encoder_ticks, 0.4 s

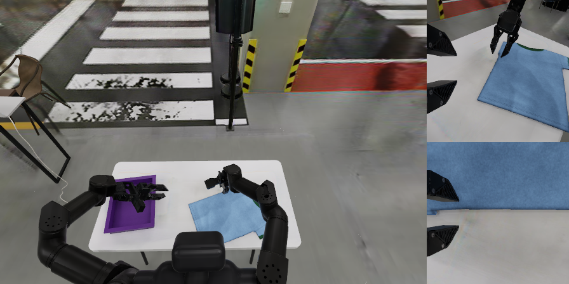R joints -81 -21 106 -61 -9 18 54, 590 -131 41, 17 6 -98, 92 35 18, 35. L joints 60 115 38 -92 1 -39 -12, 475 199 225, 30 -72 -63, -47 46 -75, 35. Camera -105 -48 1313, 65 -2 -76, -2 -100 0
1124,1807,3259,1359,1950,2257,2658,35,2733,3351,2480,1002,2063,1600,1909,35

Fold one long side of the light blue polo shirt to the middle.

1132,1807,3261,1371,1951,2246,2652,36,2733,3351,2480,1002,2063,1600,1909,36
